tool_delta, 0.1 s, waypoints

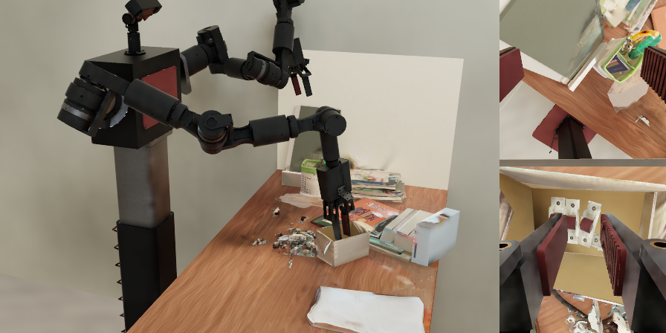R 271 778 1568, 18 98 1, -79 15 -60, 26. L 206 518 2202, 28 96 -8, 34 -17 -93, 86. Camera 860, 0 34 94, 100 0 0

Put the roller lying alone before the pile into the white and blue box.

R501496482500500483503 L500500500
